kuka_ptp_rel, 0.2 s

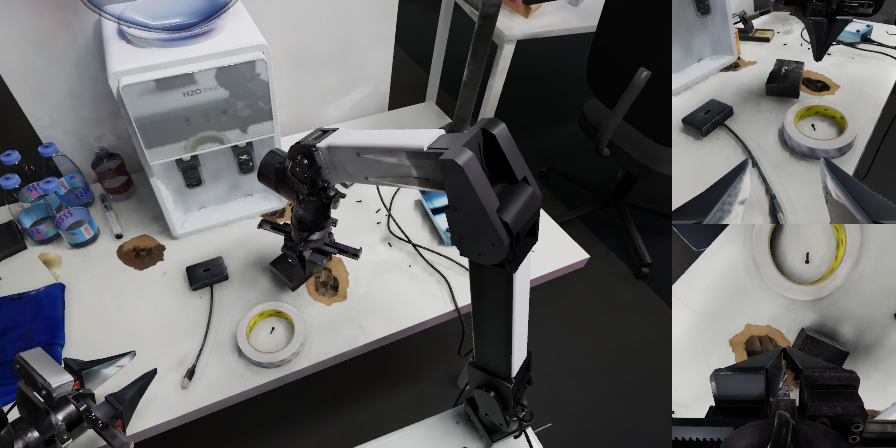R joints 28 105 82 -62 -5 69, 309 -118 88, -1 12 -99, 66 75 8, 3. L joints -3 35 12 -4 49 21, 207 149 146, 51 -80 -32, -84 -54 1, 39. Camera -121 3 706, 61 -25 -75, -38 -92 0

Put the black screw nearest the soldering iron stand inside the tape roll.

R: PTP_REL {A1 4.73, A2 1.28, A3 1.71, A4 -1.14, A5 1.61, A6 -5.15}
R: GRIP(0.0)
L: GRIP(39.8)
